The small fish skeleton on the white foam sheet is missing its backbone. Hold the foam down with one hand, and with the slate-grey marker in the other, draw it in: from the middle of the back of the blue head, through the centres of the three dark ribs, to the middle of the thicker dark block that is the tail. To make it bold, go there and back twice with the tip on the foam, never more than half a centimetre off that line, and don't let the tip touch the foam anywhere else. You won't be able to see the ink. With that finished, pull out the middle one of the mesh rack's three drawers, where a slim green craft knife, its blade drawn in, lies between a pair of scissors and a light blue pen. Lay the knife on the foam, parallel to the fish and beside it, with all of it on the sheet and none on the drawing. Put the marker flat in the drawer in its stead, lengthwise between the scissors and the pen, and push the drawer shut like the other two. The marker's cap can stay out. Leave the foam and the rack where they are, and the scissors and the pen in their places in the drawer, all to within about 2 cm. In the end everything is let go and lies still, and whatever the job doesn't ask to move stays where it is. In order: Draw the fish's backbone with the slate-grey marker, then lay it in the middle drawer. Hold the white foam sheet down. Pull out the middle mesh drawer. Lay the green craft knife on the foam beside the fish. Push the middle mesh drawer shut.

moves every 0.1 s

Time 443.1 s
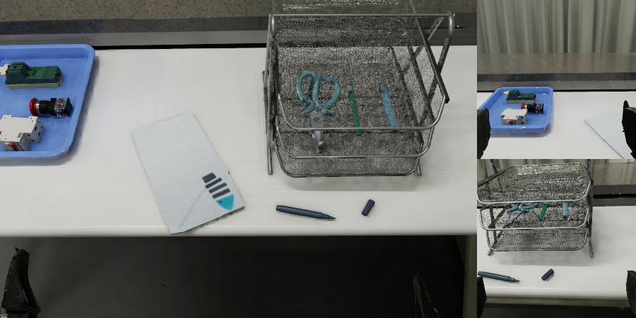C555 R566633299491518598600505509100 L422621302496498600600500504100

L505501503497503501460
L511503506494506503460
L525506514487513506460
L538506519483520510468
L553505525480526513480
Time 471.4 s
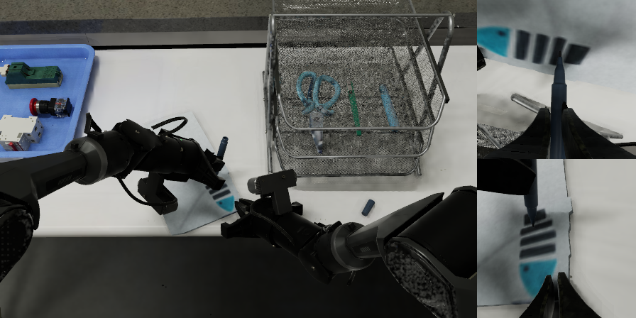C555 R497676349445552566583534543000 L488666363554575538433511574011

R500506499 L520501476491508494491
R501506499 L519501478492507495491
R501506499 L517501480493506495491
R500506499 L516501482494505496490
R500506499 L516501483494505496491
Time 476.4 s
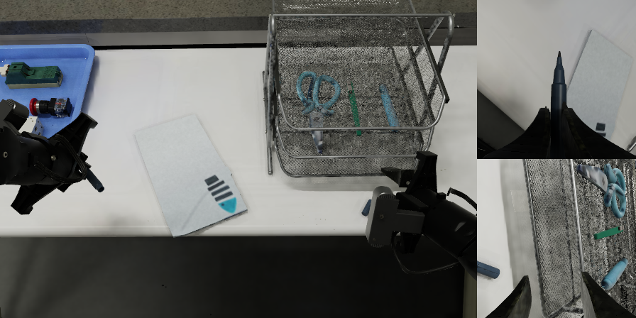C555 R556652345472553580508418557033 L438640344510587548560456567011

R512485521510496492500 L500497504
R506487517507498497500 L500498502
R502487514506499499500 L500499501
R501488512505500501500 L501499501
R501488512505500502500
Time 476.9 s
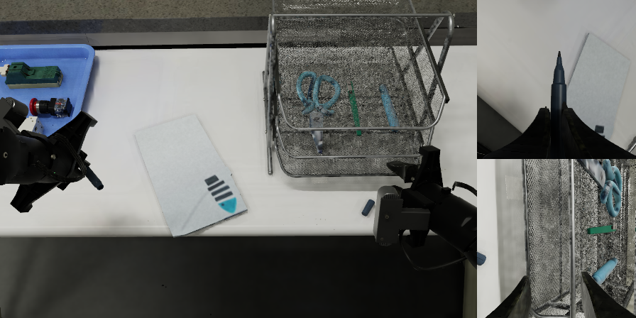C555 R558652346473552581500416554033 L437640345509586550561456566011

R501488512504500502500
R501488512504500502500
R500490509504500502500
R500494506502501502500
R500497503
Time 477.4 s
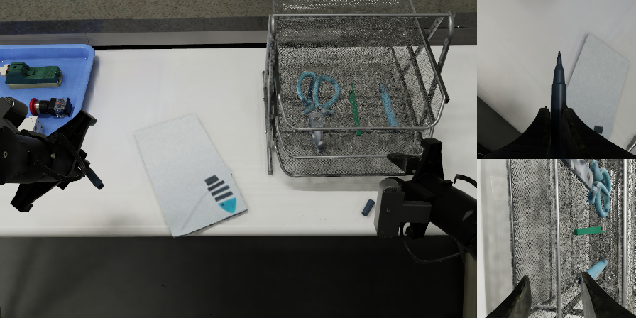C555 R558649349472549582501414551033 L438640345509586550560455566011

R501498502
hold
hold
hold
hold
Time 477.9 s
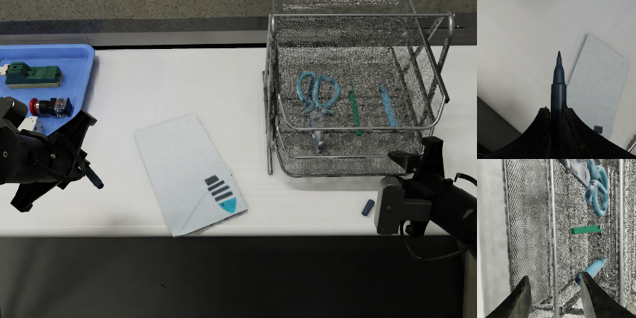C555 R559649349472548583502414551033 L438640345509586550560455566011

hold
R499501502
R498503504
R496505508
R495507511500498499500
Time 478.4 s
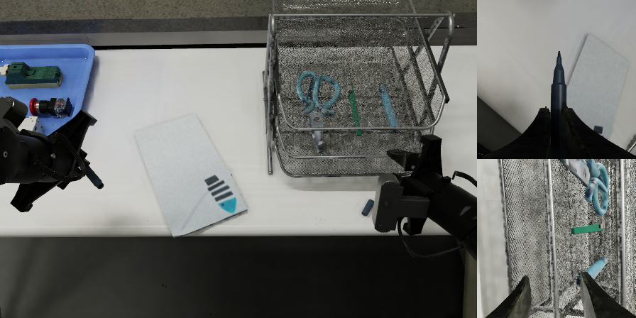C555 R558650351472549583504414552033 L438640345509586550560455566011

R493509515
R492509517501497499500
R491507516502497499500
R491505515502498499500
R492502511502498499500
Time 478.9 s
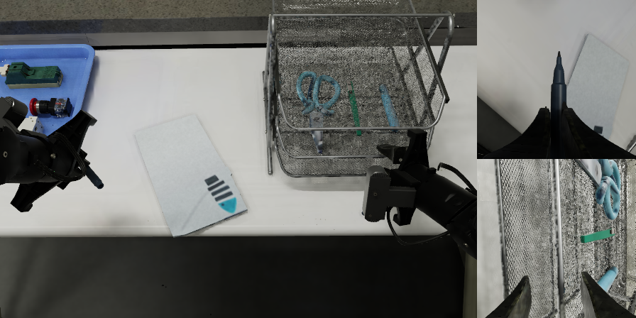C555 R557655358472550582503415553033 L438640345509586550560455566011

R493500508502498499500
R495498504502498499500
R496496501503498499500
R496495500503498499466
R496495500502498500466
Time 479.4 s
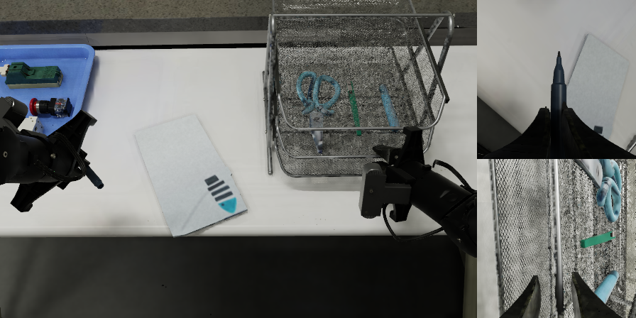C555 R556655359472549582502414552016 L438640345509586550560455566011

R497496499502498500481
R497498498501499500489
R497499498500499500489
R498499499500499500489
R499499494
R499499489
R499500476
R499500467
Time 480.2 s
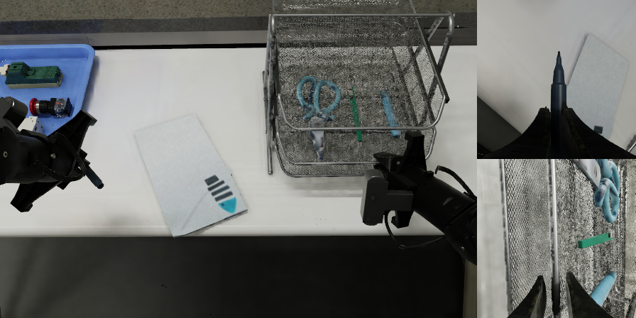C555 R556655355472549582501414552012 L438640345509586550560455566011

R500501458
R500501455
R501501453
R500501454
R500501456
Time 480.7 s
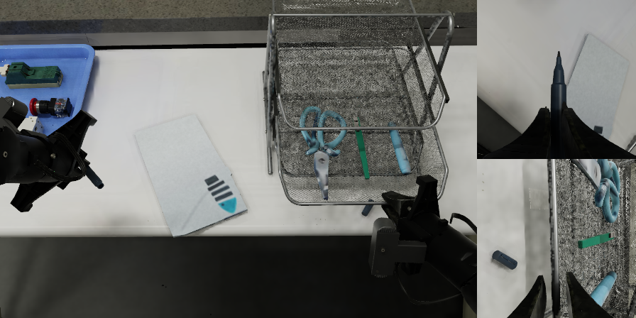C555 R556656335472549582501415552012 L438640345509586550560455566011

R500501458
R500501463
R500501468
R500500478
R500500486
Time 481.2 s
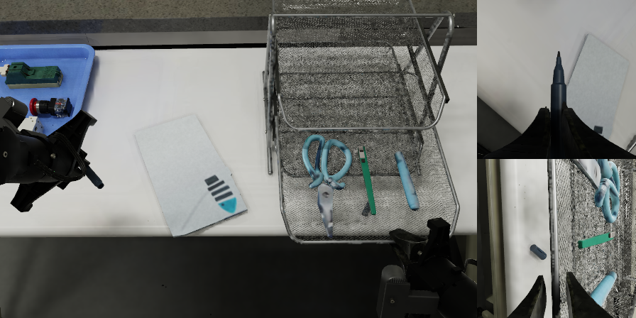C555 R556656320472549582501414552012 L438640345509586550560455566011

R500499495
hold
R500499502
R500499503
R500499503
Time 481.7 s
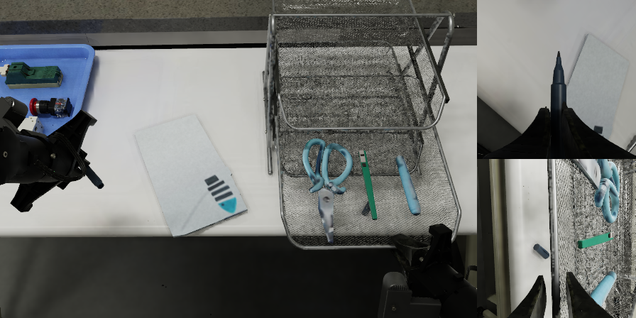C555 R556656319471549582501414552012 L438640345509586550560455566011

R500499503
R500499503
R500499503
R499499502
R499499502
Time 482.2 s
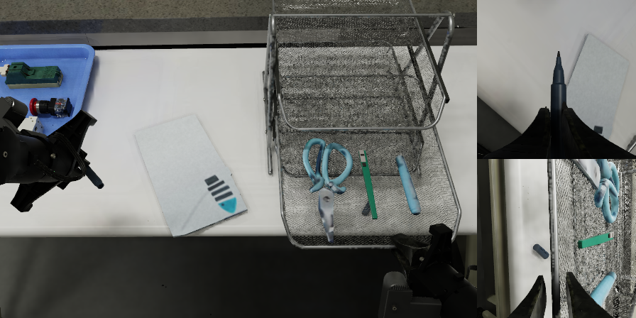C555 R556656319471549582501414551012 L438640345509586550560455566011

R499499502
hold
hold
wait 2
R501499501500500500523
R500499501500500500523
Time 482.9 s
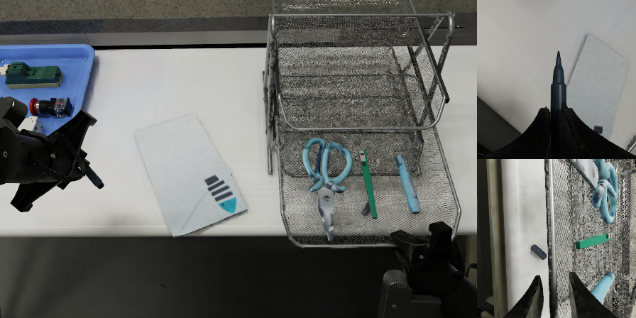C555 R556655320471547583501413550024 L438640345509586550560455566011

R500500500499500500517
R501507495497500499500
R502508495496501499500
R502507495497500499500
R502507495497500499500
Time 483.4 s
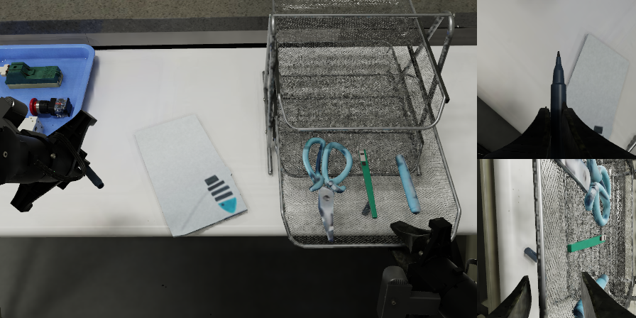C555 R555654321470547583502413549033 L438640345509586550560455566011

R502505494496502499500
R502503493495503499500
R503501490492506500500
R503498488489509501500
R504493488487514505500
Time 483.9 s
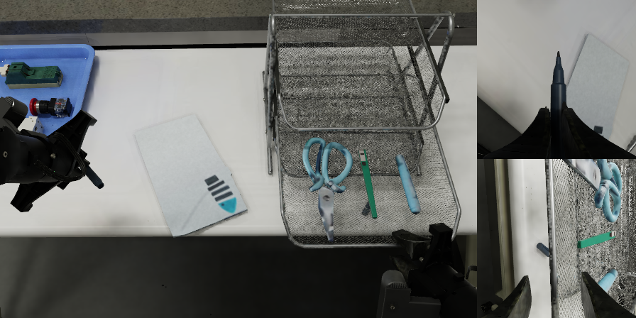C555 R555654317475554580503417556033 L438640345509586550560455566011

R506490490486518508500
R504486495484522515500
R502483501484525520500
R499480508484528524500
R498479512484529525500
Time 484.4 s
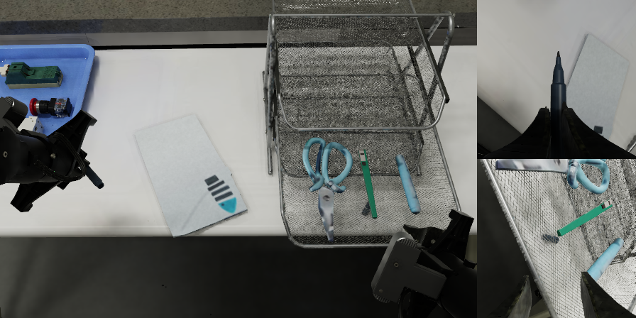C555 R555646317485564575541435564033 L438640345509586550560455566011

R497481516484530524500
R497486518483529522500
R497491519483529519500
R496494520483528518500
R496498519484528517500
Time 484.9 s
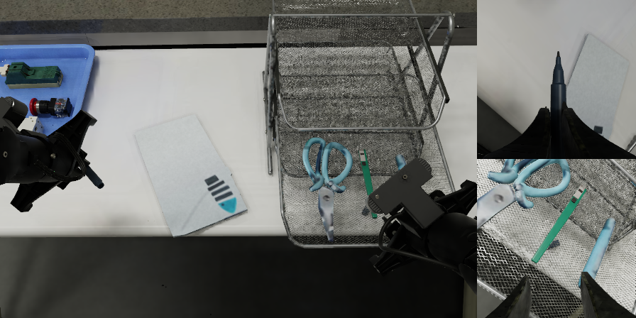C555 R553639326492575566581466548033 L438640345509586550560455566011

R497500519485527516500
R497503517486526514500
R497504516487525513500
R498505515488524512500
R498505514489523511500
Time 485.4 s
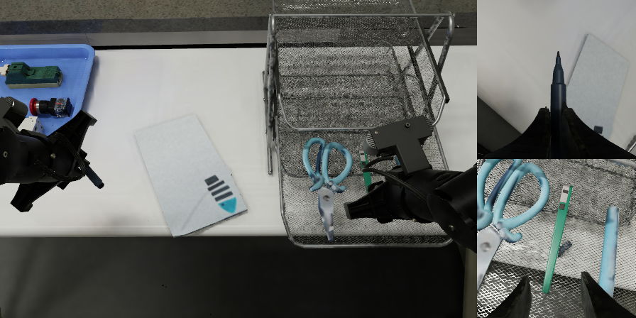C555 R550640334497584555598491519033 L438640345509586550560455566011

R500505512490520509500
R501504510491518507500
R503503506493514504500
R504501503494510502500
R506500500496506500500
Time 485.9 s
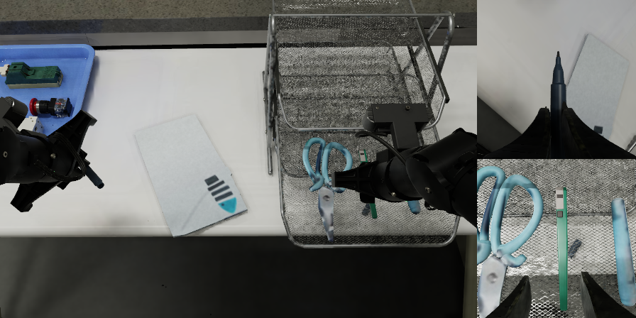C555 R548642339498588547600502499033 L438640345509586550560455566011

R506499498498503499500
R507499497
R507498497
R507498497
R506498497
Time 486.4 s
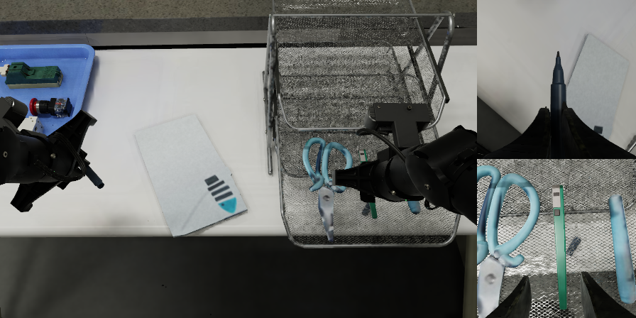C555 R549642338499589546600503497033 L438640345509586550560455566011

R504498498
R502497499
R502497500
R501498500
hold
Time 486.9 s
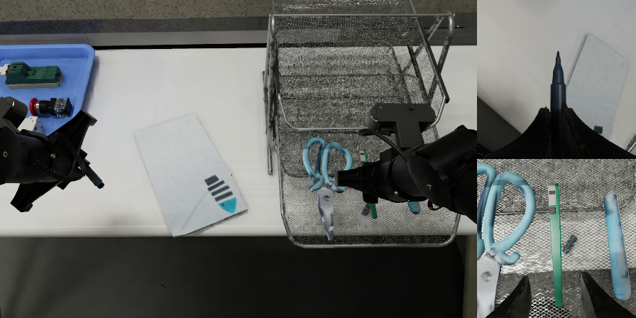C555 R550642338500589546600501497033 L438640345509586550560455566011

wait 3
R500502503
R500504505
R500510512500499500500
R500516518
R499521521
R499521520500497500500
R498516515
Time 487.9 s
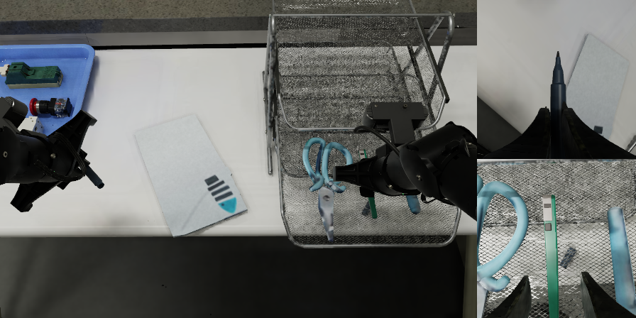C555 R551648344501589545600500497033 L438640345509586550560455566011

R498513511
R497512508
R497511506
R498509504
R499509502
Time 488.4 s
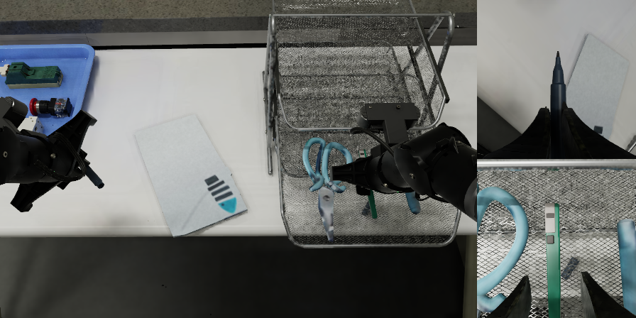C555 R550651346500589546600500499033 L438640345509586550560455566011

R499511502
R499513501
R500512500
R500510499
R500509499
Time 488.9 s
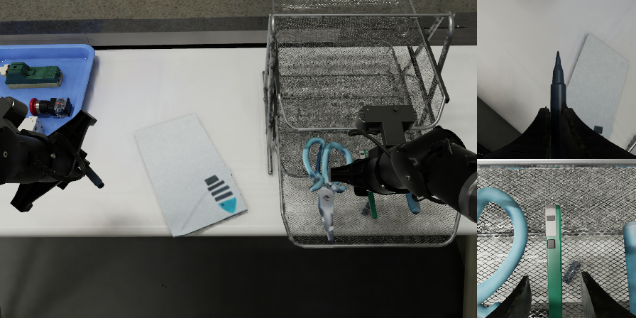C555 R550653347500589546600501499033 L438640345509586550560455566011

R500508499
R500507498
R500506498
R500506498
R500506498
R500506498
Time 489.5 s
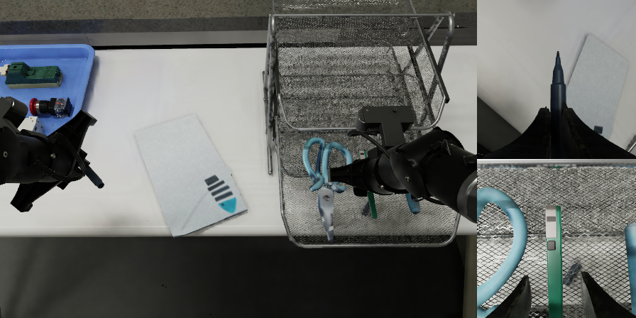C555 R550654348500588547600501499033 L438640345509586550560455566011

R500505497
R500505497
R500505496
R500505496
R501505496
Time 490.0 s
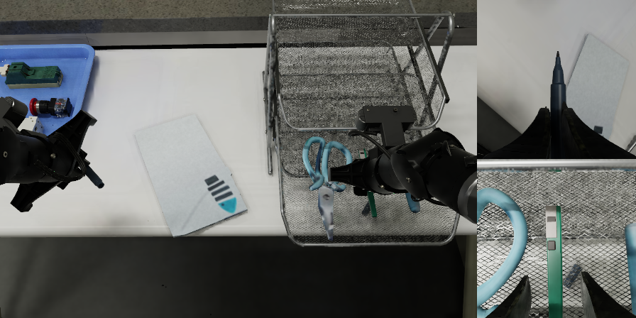C555 R550654348499588548600501499033 L437640345509586550560455566011

R500505496498500500466
R500505496498500500466
R499505496498500500481
R499504496498500500490
R499504496498500500490
R499504496498500500490
R499504496
R499504496
R499501495
R499497494
R496487489
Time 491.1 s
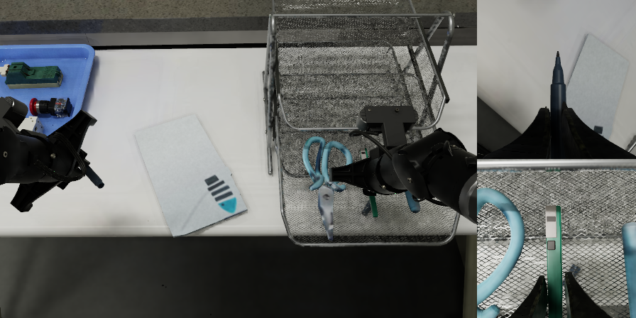C555 R551654348500588547600501499010 L437640345509586550560455566011

R494477484498499500490
R481466478498496501491
R468457476500493502491
R450452481502489504490
R438450485503487505491
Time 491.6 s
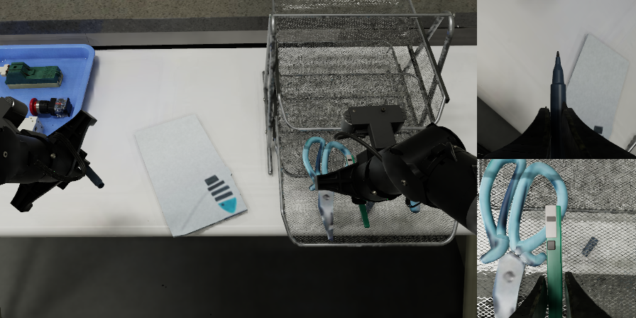C555 R540644339495590543600502507010 L437640345509586550560455566011

R429453496503487506491
R426457504503488506491
R425470514502489505491
R425483518501489504490
R429498521501489502491
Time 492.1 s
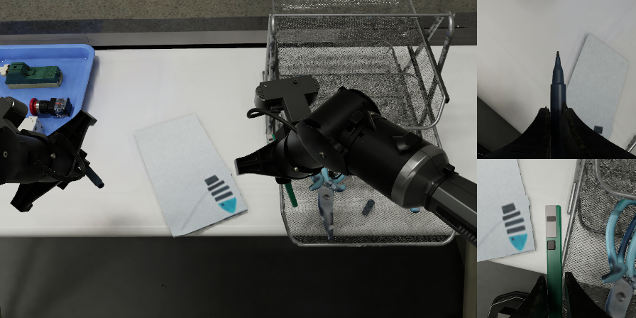C555 R510635342484589542597506524010 L437640345509586550560455566011

R433507523502489502491
R441515523502489501491
R446519523503489501491
R452519522504490501490
R455518522505490501491
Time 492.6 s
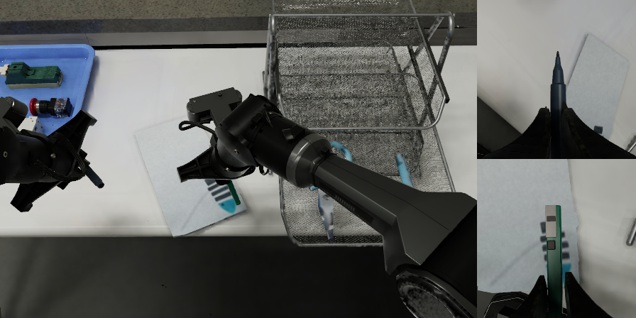C555 R489653351483592536593503536010 L437640345509586550560455566011

R459514521506491502491
R461509521507491503491
R465502519508491504491
R467495518509492504491
R473485514509494505491
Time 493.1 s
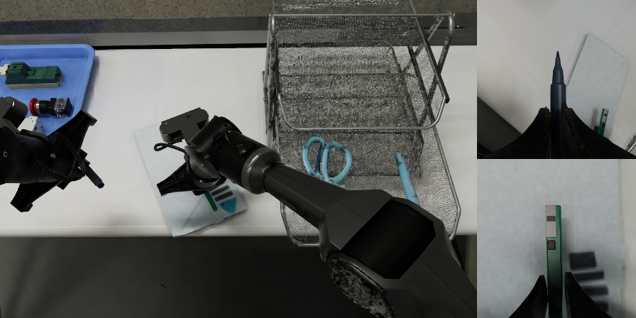C555 R478670357481592535589501545010 L437640345509586550560455566011

R477477512508495505491
R484469510508496505491
R487465508508497505491
R490463507507498505491
R490463507507498505491
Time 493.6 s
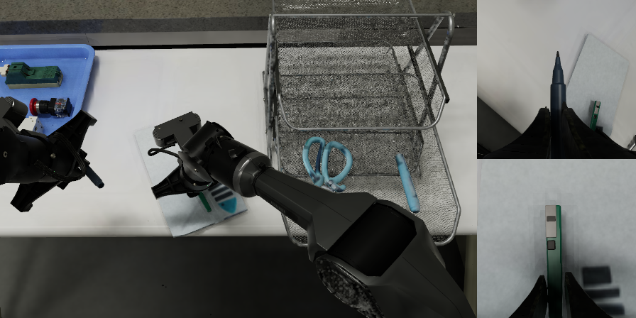C555 R476672358481591536588500547010 L437640345509586550560455566011

R491463507507498505491
R491463506507498505491
R493467505506498505491
R495475504504499504491
R497486502502499502491
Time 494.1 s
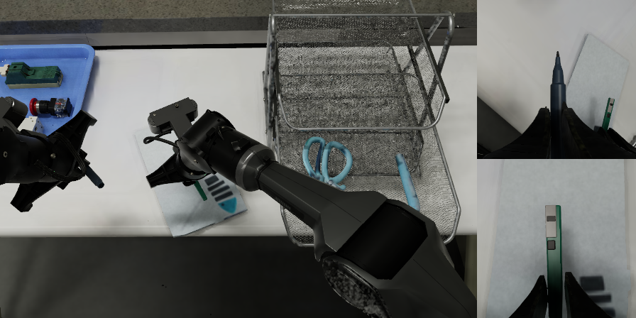C555 R474664360476588541588501548010 L437640345509586550560455566011

R498496501
hold
R500502499
R501503498
R501502498
R501503498
R500502499
R500502499
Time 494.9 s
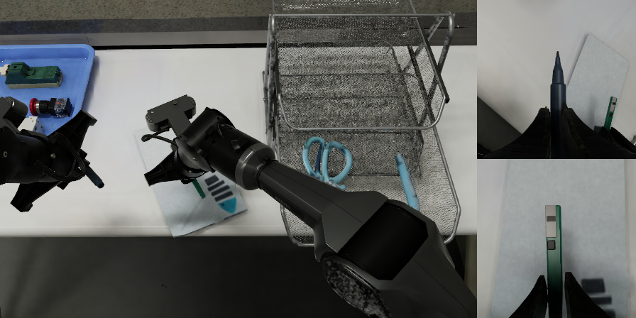C555 R473663360476588541587502549010 L437640345509586550560455566011

hold
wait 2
R500506500
R500510501
R499518501
R500523501
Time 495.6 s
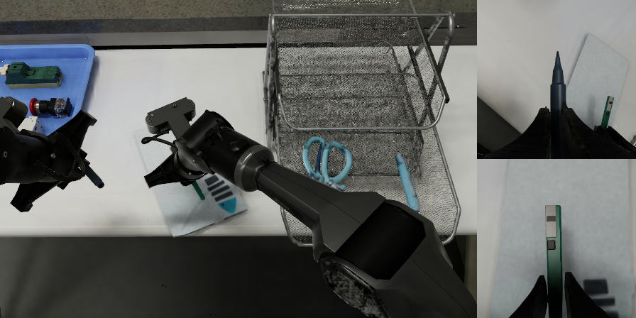C555 R473665360476588540587502549010 L437640345509586550560455566011

R500524501
R501517501
R501513502
R501511502
R501511502
